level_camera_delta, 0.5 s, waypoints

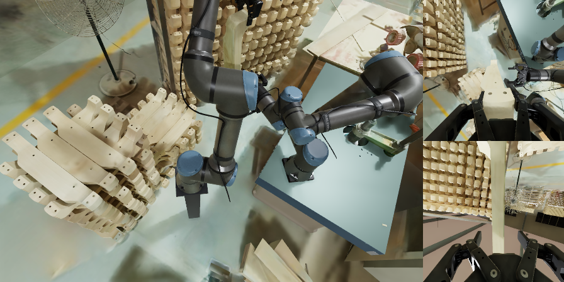R 189 735 792, -50 -1 87, -86 16 -49, 88. L 160 506 864, 0 100 -1, 50 -1 -87, 63. Camera 1096, 5 86 50, 100 -5 0

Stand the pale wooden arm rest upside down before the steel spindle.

R458497570500500501485 L500500500500500500460
